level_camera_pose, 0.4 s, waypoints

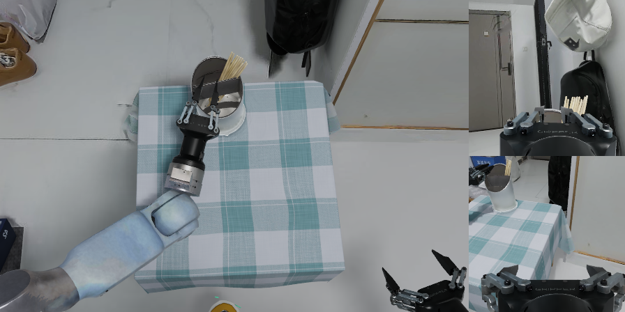R 331 957 142, -27 59 76, 94 1 33, 103. L -53 938 514, 23 -16 96, 97 10 -22, 27. Camera 1129, 0 94 35, 100 0 0
R583739286473559576594501533103 L487734378523484596597510478027

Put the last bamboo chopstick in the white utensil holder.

L483722363522484596597509479077
